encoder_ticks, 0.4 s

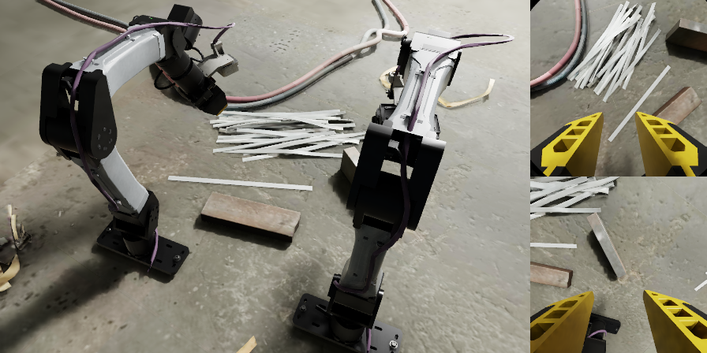R joints 0 89 91 -80 -4 -20, 306 -216 218, 20 6 -98, 36 -93 1, 61. L joints 4 77 69 -59 18 30, 304 196 190, 38 -29 -88, -51 -86 6, 41. Camera -387 -235 841, 61 27 -74, 40 -92 -1
2053,3060,3081,1137,2007,1815,61,2091,2929,2835,1374,2256,2387,41

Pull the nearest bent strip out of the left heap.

2144,3234,3076,1200,2040,1687,60,2013,3160,2762,1639,2408,2672,40
